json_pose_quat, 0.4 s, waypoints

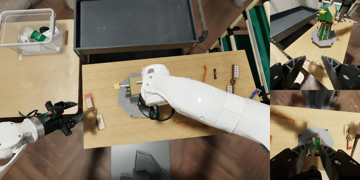R 418 -35 209, -1 1 -100, -10 99 1, 22. L 390 254 219, 40 -55 -73, -80 -60 1, 44. Camera 308 22 861, 24 -1 -97, -4 -100 0
{"right": {"position": [0.418, -0.035, 0.209], "rotation": [0.004, 0.052, -0.999, -0.004], "gripper": 0.022}, "left": {"position": [0.390, 0.254, 0.219], "rotation": [0.171, 0.833, -0.413, 0.327], "gripper": 0.044}}

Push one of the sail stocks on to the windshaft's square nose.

{"right": {"position": [0.418, -0.038, 0.241], "rotation": [0.004, 0.052, -0.999, -0.003], "gripper": 0.027}, "left": {"position": [0.393, 0.250, 0.188], "rotation": [0.140, 0.901, -0.312, 0.266], "gripper": 0.045}}
